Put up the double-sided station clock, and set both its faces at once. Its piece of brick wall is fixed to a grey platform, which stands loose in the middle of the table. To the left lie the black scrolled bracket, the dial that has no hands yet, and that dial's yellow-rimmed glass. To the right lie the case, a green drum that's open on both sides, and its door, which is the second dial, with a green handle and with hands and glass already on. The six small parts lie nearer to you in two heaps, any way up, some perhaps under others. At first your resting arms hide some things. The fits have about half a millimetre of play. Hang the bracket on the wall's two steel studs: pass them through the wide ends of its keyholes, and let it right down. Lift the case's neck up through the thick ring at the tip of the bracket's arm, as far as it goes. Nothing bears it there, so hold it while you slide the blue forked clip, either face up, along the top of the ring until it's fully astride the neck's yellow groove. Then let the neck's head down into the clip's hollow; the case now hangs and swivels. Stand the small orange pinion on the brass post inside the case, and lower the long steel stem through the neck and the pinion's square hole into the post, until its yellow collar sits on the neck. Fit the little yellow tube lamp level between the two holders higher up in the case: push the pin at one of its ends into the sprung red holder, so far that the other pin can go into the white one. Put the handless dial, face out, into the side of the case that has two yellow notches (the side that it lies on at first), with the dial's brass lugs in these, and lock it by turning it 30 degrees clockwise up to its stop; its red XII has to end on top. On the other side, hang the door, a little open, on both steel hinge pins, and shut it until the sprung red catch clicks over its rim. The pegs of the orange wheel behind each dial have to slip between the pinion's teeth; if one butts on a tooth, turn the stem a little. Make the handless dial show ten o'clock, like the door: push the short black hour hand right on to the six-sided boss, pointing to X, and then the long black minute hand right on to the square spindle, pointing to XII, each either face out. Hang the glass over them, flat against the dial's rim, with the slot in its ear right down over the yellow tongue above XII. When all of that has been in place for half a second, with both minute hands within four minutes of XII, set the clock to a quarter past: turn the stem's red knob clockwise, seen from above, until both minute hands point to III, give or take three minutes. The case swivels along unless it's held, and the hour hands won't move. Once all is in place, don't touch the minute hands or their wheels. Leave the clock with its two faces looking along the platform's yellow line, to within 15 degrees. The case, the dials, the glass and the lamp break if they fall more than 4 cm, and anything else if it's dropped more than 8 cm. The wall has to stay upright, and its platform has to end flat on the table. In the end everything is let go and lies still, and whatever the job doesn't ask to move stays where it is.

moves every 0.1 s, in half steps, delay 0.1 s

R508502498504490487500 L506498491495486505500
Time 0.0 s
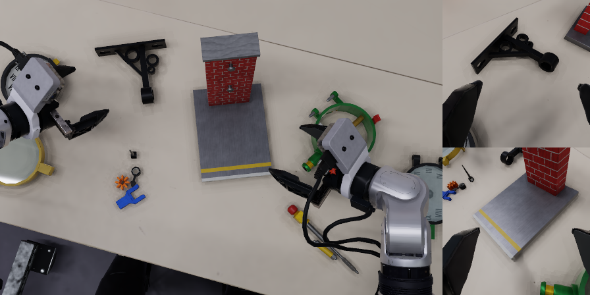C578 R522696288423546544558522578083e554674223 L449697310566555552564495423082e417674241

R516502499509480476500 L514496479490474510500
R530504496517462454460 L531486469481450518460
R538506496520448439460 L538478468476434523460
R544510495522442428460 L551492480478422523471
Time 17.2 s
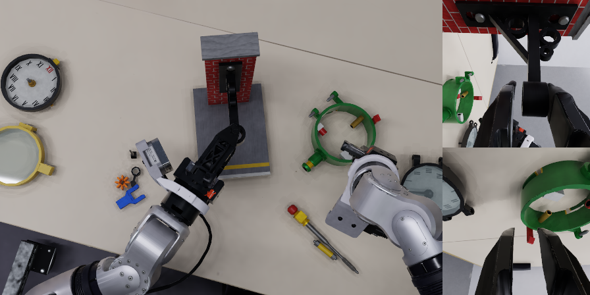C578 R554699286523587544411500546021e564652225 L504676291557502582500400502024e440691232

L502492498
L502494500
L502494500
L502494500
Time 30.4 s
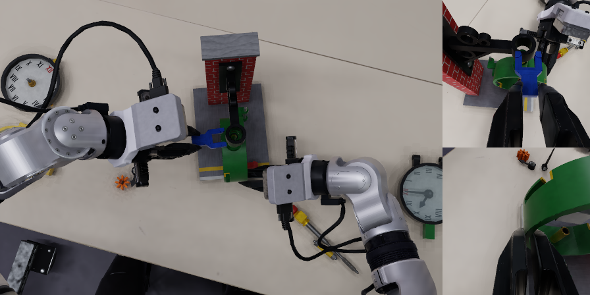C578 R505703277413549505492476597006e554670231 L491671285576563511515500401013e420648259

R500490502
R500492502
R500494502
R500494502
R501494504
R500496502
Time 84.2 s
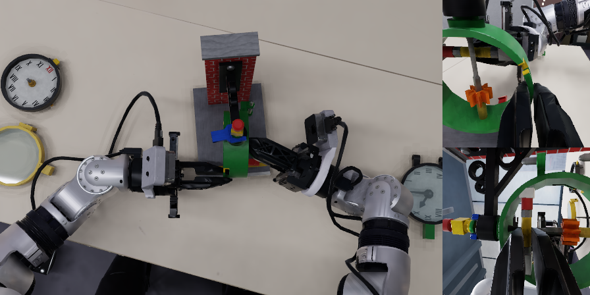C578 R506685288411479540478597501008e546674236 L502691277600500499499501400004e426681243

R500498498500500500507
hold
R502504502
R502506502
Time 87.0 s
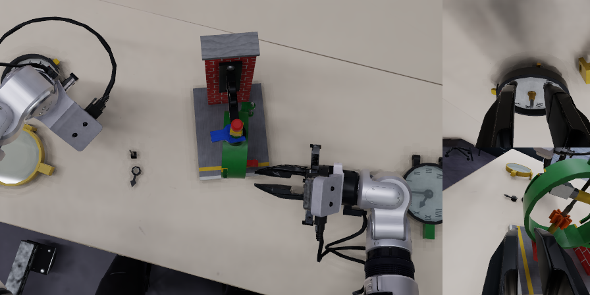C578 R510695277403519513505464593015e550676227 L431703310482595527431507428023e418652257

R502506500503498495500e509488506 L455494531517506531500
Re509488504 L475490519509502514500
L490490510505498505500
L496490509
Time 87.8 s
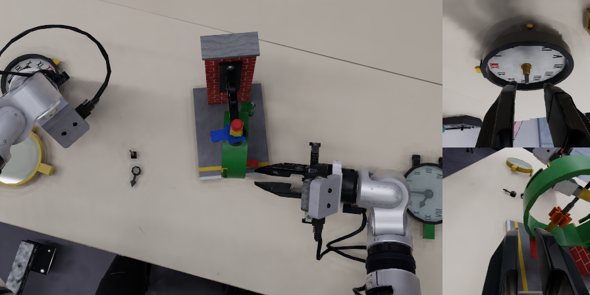C578 R510696277403521512503461592015e550675229 L424703315466587536426500432023e419652257

L496496503
L496496503
L500498500
hold
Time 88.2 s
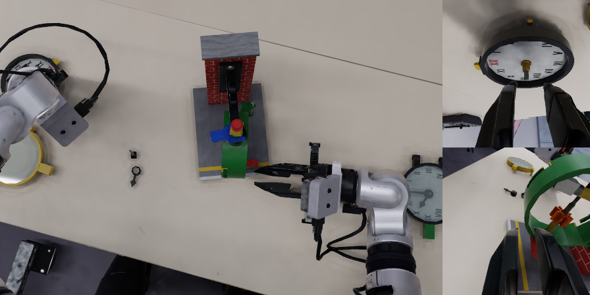C578 R510696277403522512503461592015e550675229 L423703315466586537427500432023e419652257

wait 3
R492500502 L497514505
R486500503500502500500 L492524510
R482502500 L490532510
R479506498498502498500 L489530504
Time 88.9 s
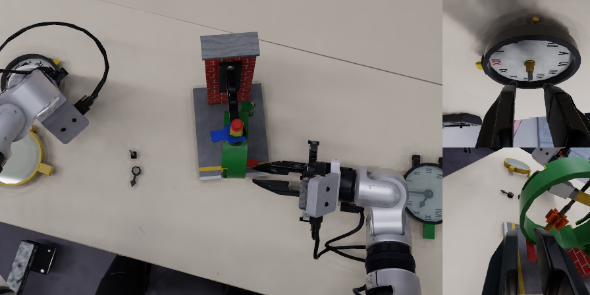C578 R509695278403520514505460591015e550675229 L423704317466586538427501432023e420653258

R481508496 L490526502
R481508496 L492522502
R483508497499502496500 L494522501
R481508498e507496494 L494522501
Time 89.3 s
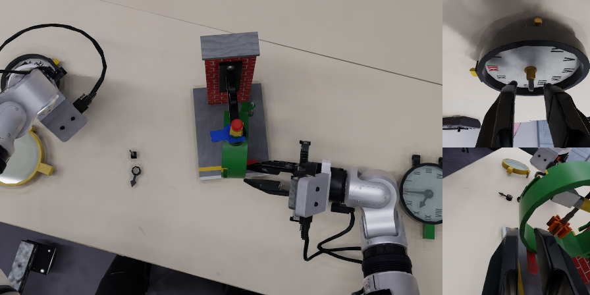C578 R506695278403521515506460592015e551676228 L422707318466586538427501432023e421654259

R481508496 L494520501
R485508495 L496516499
R489502498 L497510496
R496502499 L499508496
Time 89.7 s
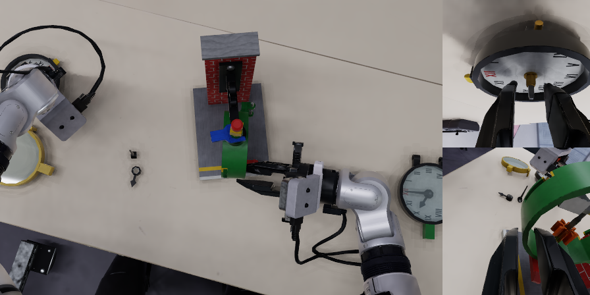C578 R504696278404522516506460592015e551675227 L421709319466586538427501431023e422655259

R498502498500500500485 L501508496
R498502498500500500485 L499508496
L499508496
L499506496
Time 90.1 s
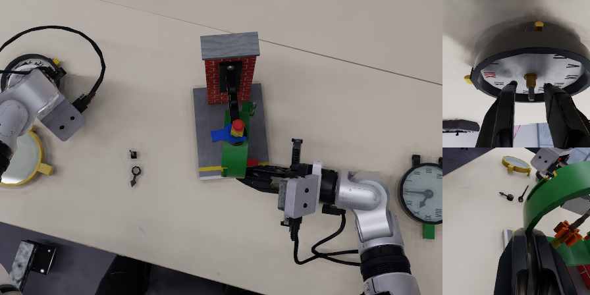C578 R504696278404522516506461592005e551675227 L421710319466586537427501432023e422655259

L502504498
hold
hold
hold
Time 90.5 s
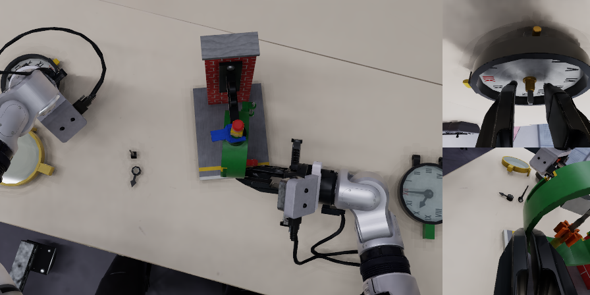C578 R504696278404522516506461592005e551675227 L421710318466586537427500432023e423655259

hold
L500500500500500500477
L500500500500500500477
L500500500500500500489
L500500500500500500493
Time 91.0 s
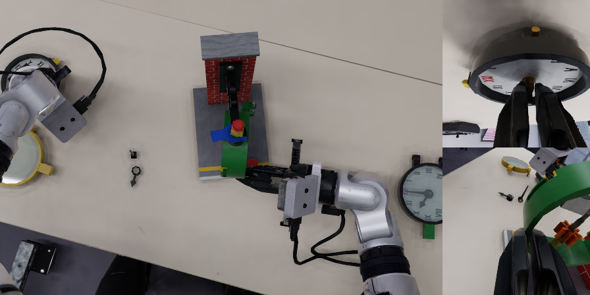C578 R504696278404522516506461592005e551675227 L421710318466586537427500432007e422655259

L500500500500500500493
L500500500500500500493
L500476500
L500450498
L502454500
L507472505
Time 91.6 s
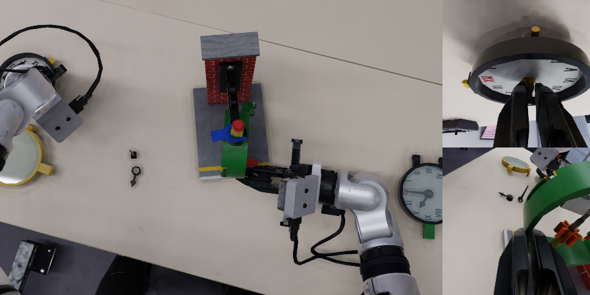C578 R504696278404522516506461592005e551675227 L420705318464586536427498432007e421654259

L507490505
L503490505
L503490505
L503492505
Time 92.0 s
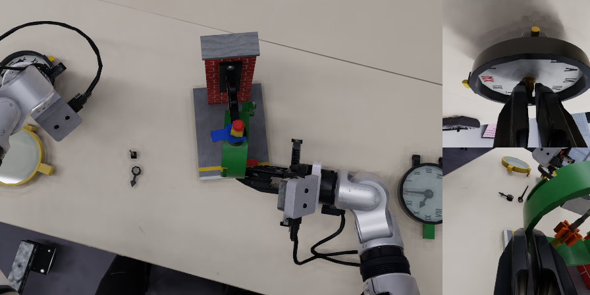C578 R504696278404522516506461592005e551675227 L420705318465586536426499432007e421653259

L501494504
L500496502
hold
hold
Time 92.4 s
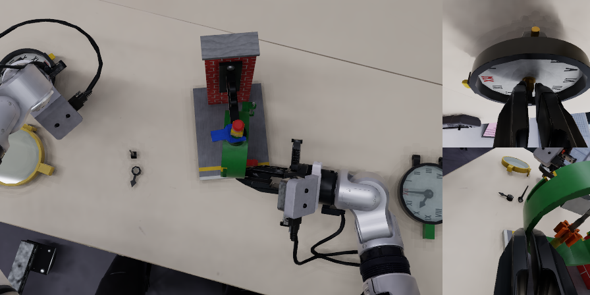C578 R504696278404522516506461592005e551675227 L421704318466586537427500432008e421652258

hold
L519488492501502485493
L540478484503504473493
L577464466504508448493
L609460454504512430493
L630456447508514417493
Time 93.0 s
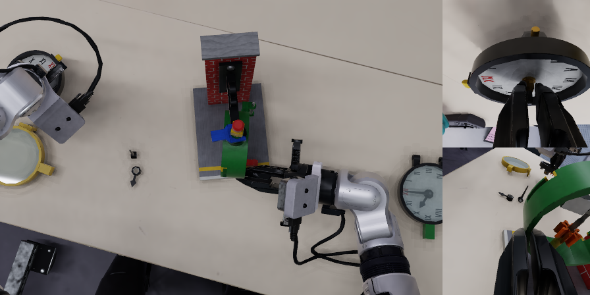C578 R504696278404522516506461592005e551675227 L427700314482590539427514433008e416650255

L642456447510514410493
L642460445510514410493
L642460447510514408493
L642466445510514408493
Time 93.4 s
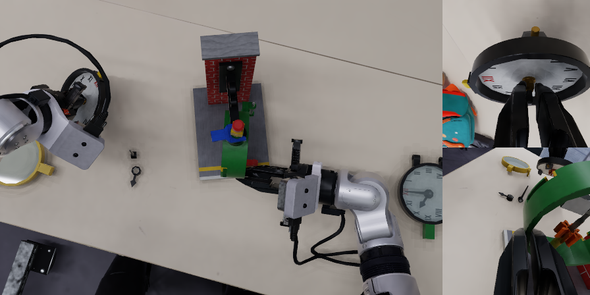C578 R504696278404522516506461592005e551675227 L449695305530585543439552440008e410648246

L640470443510514408493
L633478443510514408493
L633482443510514408493
L618492448507512423493
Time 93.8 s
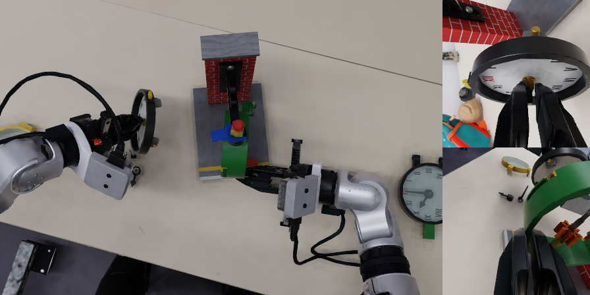C578 R504696278404522516506461592005e551675227 L475691295576549543477582447007e409656243

L599500456506510440493
L569506470503506467493
L551508478501504484493
L532506485
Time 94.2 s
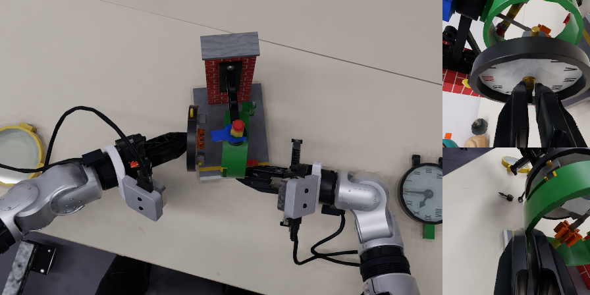C578 R504696278404522516506461592005e551675227 L489691290587526541497587451007e413666243

L528502488
L518502488
L512502489
L508502488
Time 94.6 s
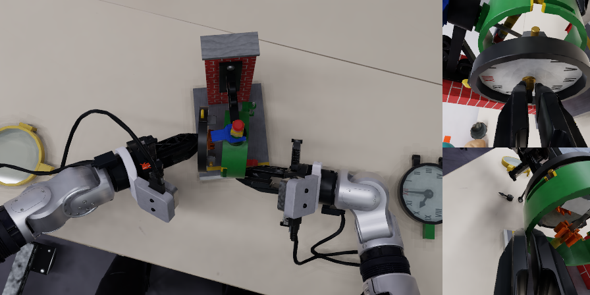C578 R504696278404522516506461592005e551675227 L491691290587526542498587451007e415668243

L508500488
L508500488
L508500488
L506500491
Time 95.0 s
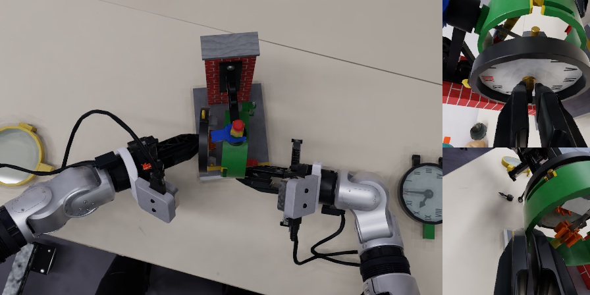C578 R504696278404522516506461592005e551675227 L492691290588525541498587451007e415668243

L503502493
L501502496
hold
hold
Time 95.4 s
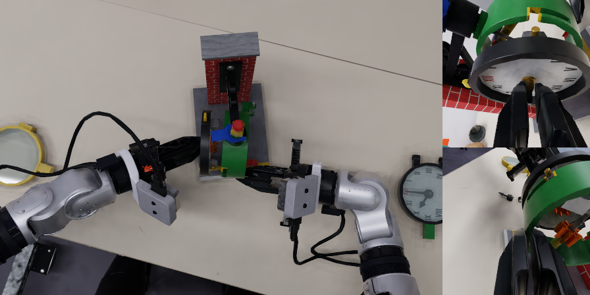C578 R504696278404522516506461592005e551675227 L492691289588525540498587451007e415669243

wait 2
L504500499500504502493
L506498501502506502493
L506498501502506502493
L503498504
L507498503
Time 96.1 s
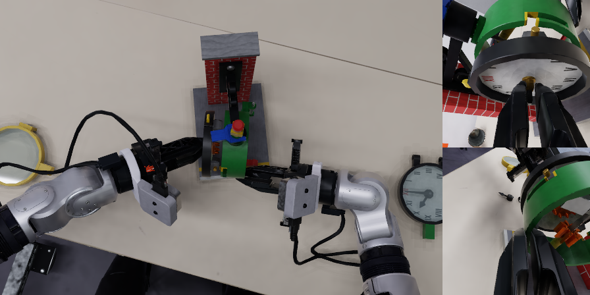C578 R504696278404522516506461592005e551675227 L493691289589525538496587451008e415669244

L511498502
L513498502
L515496501
L518494498
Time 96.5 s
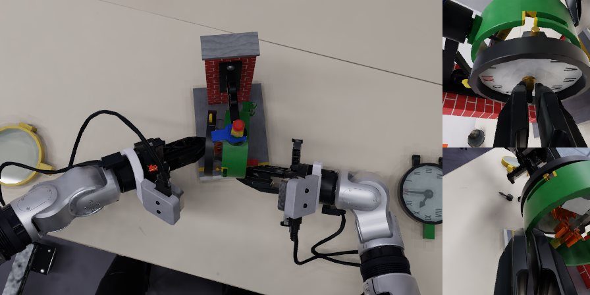C578 R504696278404522516507460592005e551675227 L494692289588526539496587451008e416669244

L520492498
R496500499 L518492496
R496500499 L515490495
R496500499 L513490493
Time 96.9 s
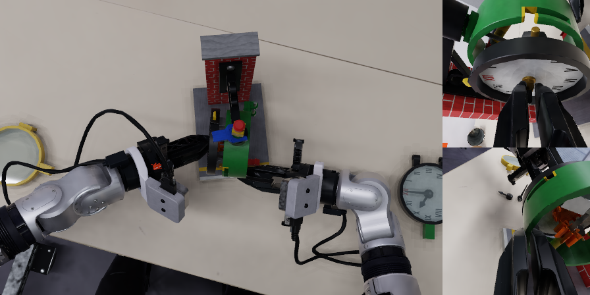C578 R504696278404522517507460592005e551675227 L495693290587528540495587451007e417670245

R496500499 L513490493
R496500499 L513490493501504496493
R496500499 L513490493501504496493
L513490491501504496493
L513488491501506496493
L513488491501506496493
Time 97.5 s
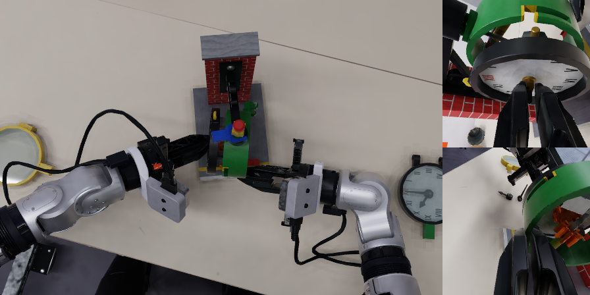C578 R504696278404522517507460592005e551675227 L495693290587528540495587451007e417670245

L514488491501506496493
L514488491501506496493
L513488491501506496493
L513488491501506496493
L509488492501506494493
L504488491501506494493
L500488492501506494493
L498488492501504494493
L498486492501504496493
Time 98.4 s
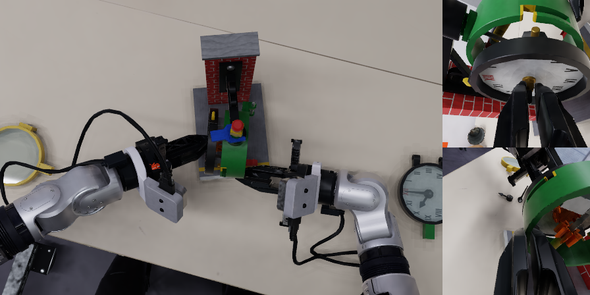C578 R503696278404521516507461592005e551675227 L494693290587528540495587451007e416670245

L497488495501504496493
L497488496
L500492500
L500492502
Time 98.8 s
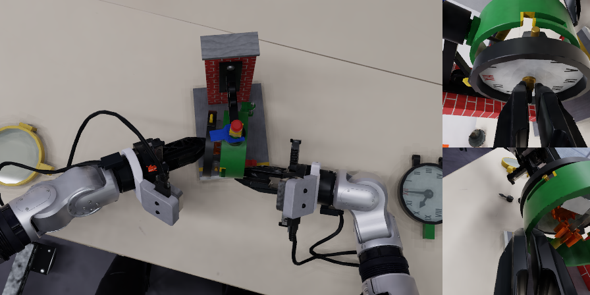C578 R503696278404521516507461592005e551676227 L494692288589526538495587452007e416669244

L499494504
L499494504
L499494504
L499496504
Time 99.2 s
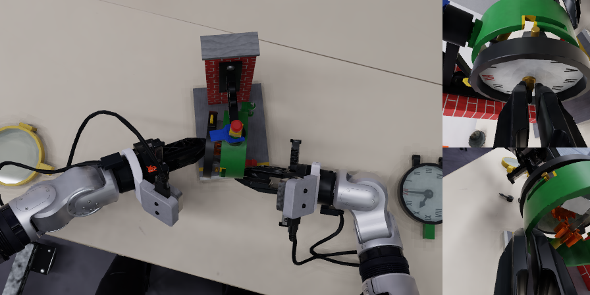C578 R503696278404522516507461592005e551675227 L494692289589526538495587452007e416669244

L498498502
hold
hold
hold
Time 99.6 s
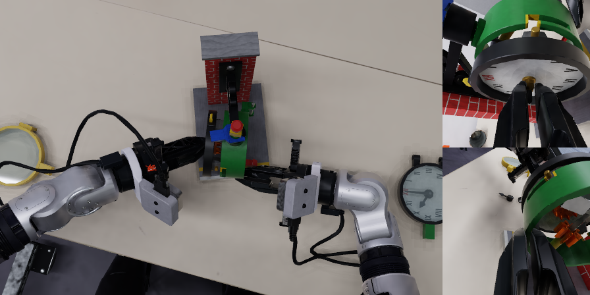C578 R503696278404522516507461592005e551675227 L493691289589525538496587452007e416669244

hold
L498498502499498496493
L496498503501496494493
L496500501501498494493
hold
L506502499
